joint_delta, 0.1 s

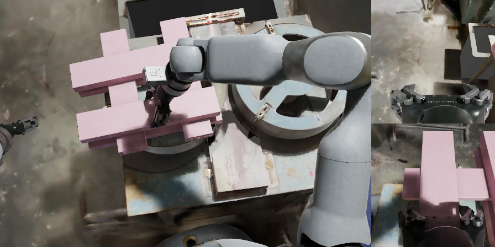R joints -127 -73 69 91 90 -21 -31, 489 5 210, 3 42 -91, 99 -13 -2, 83. L joints -49 -27 115 -91 -118 25 -13, 610 374 170, 56 -10 -82, -12 -99 4, 101. Camera 98 28 1255, 30 -10 -95, -33 -94 0

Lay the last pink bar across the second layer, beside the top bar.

R499501499501498500500519 L500500500500500500500501
